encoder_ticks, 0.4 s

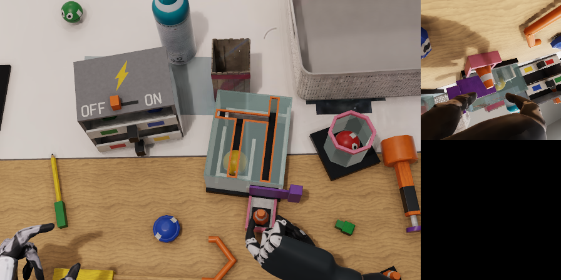R joints -18 -32 41 -11 -122 -4 -23, 387 -35 63, 80 34 -49, -19 92 34, 38, tips -17 89 169, -16 150 178, -33 104 137, -39 104 115, -53 104 115. L joints 13 23 11 -19 -4 -18 -5, 316 254 173, 30 -94 16, 72 33 61, 60, tips 41 96 151, 42 176 145, 50 117 107, 63 116 91, 86 113 82. Camera 192 -1 876, 38 6 -92, 2 -100 -6
1846,1688,2516,1922,655,2000,1782,38,-17,89,169,-16,150,178,-33,104,137,-39,104,115,-53,104,115,2195,2313,2170,1828,2003,1838,1988,60,41,96,151,42,176,145,50,117,107,63,116,91,86,113,82

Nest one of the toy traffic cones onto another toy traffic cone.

1799,1669,2566,1902,532,1964,1820,37,-17,89,169,-16,150,178,-33,104,137,-39,104,115,-53,104,115,2195,2313,2170,1828,2003,1838,1988,60,41,96,151,42,176,145,50,117,107,63,116,91,86,113,82
